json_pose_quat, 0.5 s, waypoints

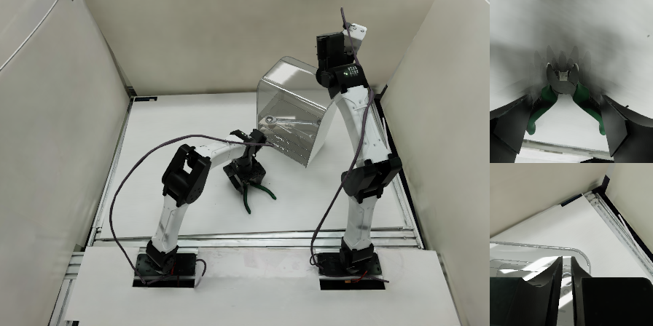R 511 -270 375, 79 -48 -38, -52 -85 0, 9. L 294 23 16, 1 1 -100, 52 -85 0, 77. Camera -184 13 956, 53 2 -85, 0 -100 -3
{"right": {"position": [0.511, -0.270, 0.375], "rotation": [0.151, 0.798, -0.226, 0.538], "gripper": 0.009}, "left": {"position": [0.294, 0.023, 0.016], "rotation": [0.002, -0.963, -0.270, -0.003], "gripper": 0.077}}

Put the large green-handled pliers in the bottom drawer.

{"right": {"position": [0.511, -0.269, 0.375], "rotation": [0.151, 0.798, -0.225, 0.538]}, "left": {"position": [0.294, 0.023, 0.013], "rotation": [-0.001, -0.964, -0.267, -0.007], "gripper": 0.074}}
